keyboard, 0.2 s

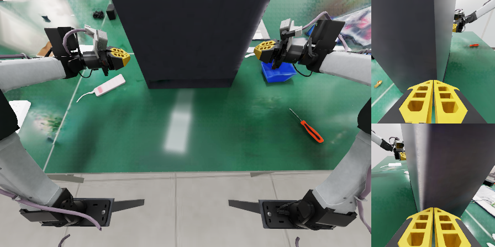R 263 365 480, -91 14 39, 39 -7 92, 0. L -220 376 458, 93 16 33, 32 4 -95, 0. Camera 563, 0 90 44, 100 1 0

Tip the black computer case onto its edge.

R> d1 r41 w16 i1 e1 j3 L> a2 r40 w16 q1 l3
